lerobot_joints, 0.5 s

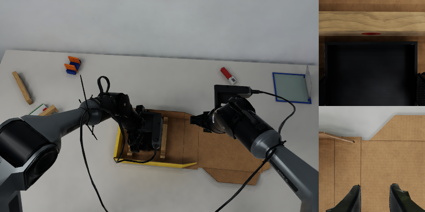R joints 29 90 -60 -13 47 36, 320 -163 133, 33 1 -95, 1 -100 -1, 25. L joints -30 118 -72 -29 41 80, 312 26 21, -2 -34 -94, -100 2 1, 78. Camera 14 -31 821, 45 3 -89, 6 -100 0
{"right_j1.pos": 28.8, "right_j2.pos": 89.9, "right_j3.pos": -60.1, "right_j4.pos": -12.9, "right_j5.pos": 47.0, "right_j6.pos": 35.9, "right_grip.pos": 25, "left_j1.pos": -30.5, "left_j2.pos": 117.7, "left_j3.pos": -72.4, "left_j4.pos": -28.6, "left_j5.pos": 41.3, "left_j6.pos": 79.7, "left_grip.pos": 78}

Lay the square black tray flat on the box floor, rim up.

{"right_j1.pos": 28.8, "right_j2.pos": 89.9, "right_j3.pos": -60.1, "right_j4.pos": -12.9, "right_j5.pos": 47.0, "right_j6.pos": 35.9, "right_grip.pos": 26, "left_j1.pos": -30.4, "left_j2.pos": 118.0, "left_j3.pos": -72.2, "left_j4.pos": -29.3, "left_j5.pos": 40.6, "left_j6.pos": 80.4, "left_grip.pos": 69}
